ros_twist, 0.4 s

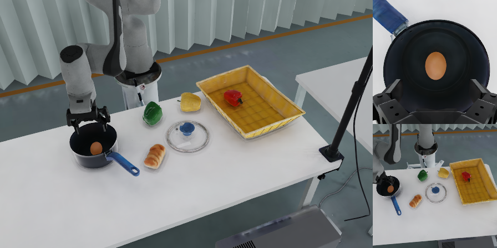R 467 -337 127, 0 0 -100, -30 -96 0, 85. Camera 1455 -422 1050, -65 31 -69, 43 90 0

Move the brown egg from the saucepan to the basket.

twist: {linear: {x: -0.001, y: 0.001, z: -0.051}, angular: {x: 0.01, y: 0.01, z: 0.07}}
gripper: {position: 0.071}
